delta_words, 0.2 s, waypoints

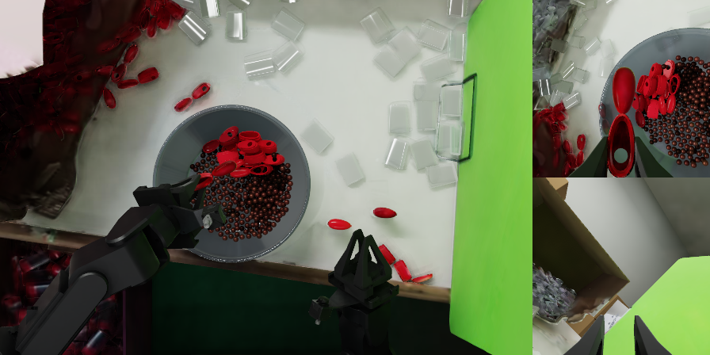R 149 1081 -35, -7 -51 86, 60 -71 -37, 20. L -106 1043 48, 44 69 58, 36 46 -81, 18. Camera 1298, 0 100 6, 100 0 0

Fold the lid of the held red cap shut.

R left 4 up 4 away 7 tipaway 4 ccw 1 tipright 6 close 1 L right 27 up 8 away 2 tipaway 1 cw 6 tipleft 4 close 6
